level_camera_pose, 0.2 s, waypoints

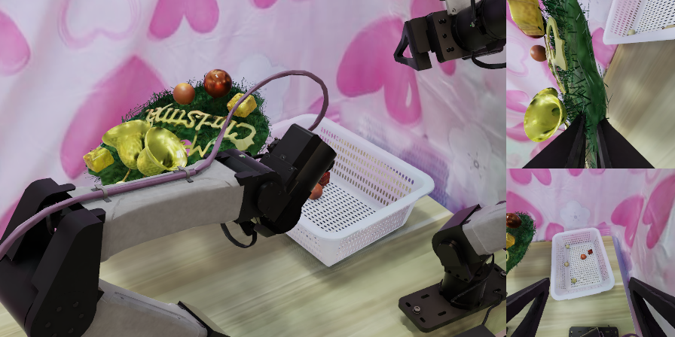R 252 363 852, -35 60 72, 90 0 44, 90. L -40 533 759, -38 38 84, 49 86 -16, 8. Camera 752, 0 56 83, 100 0 0
R563591463465560572590500544090 L490633440462538584549586484008

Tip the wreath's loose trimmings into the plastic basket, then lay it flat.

L481644436435528571531595491000
